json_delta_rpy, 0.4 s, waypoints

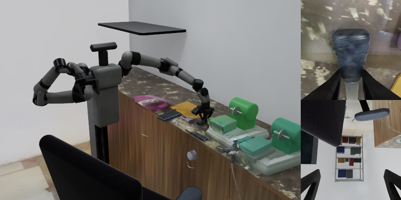R 318 -255 308, 79 -1 -61, 1 100 -1, 89. L 506 465 23, -1 6 -100, -100 5 1, 30. Base. Camera 1630 -919 801, -73 59 -34, 63 77 0

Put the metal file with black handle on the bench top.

{"left": {"position": {"x": 2.0, "y": 1.6, "z": -2.7}, "rotation": {"roll": 0.1, "pitch": -0.3, "yaw": 0.1}, "grip": 0.00}}
